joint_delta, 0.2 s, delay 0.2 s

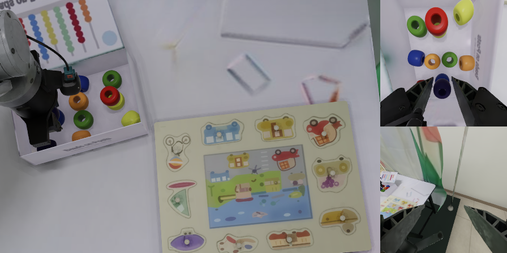R joints 11 34 -11 -120 66 33 31, 354 -396 328, 75 31 -58, 38 -92 0, 78. L joints -11 -53 69 -77 -60 15 -31, 408 336 22, 0 0 -100, -97 -24 0, 37. Camera 154 6 858, 27 13 -95, 4 -99 -12

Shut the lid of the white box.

L377528527425517532453501
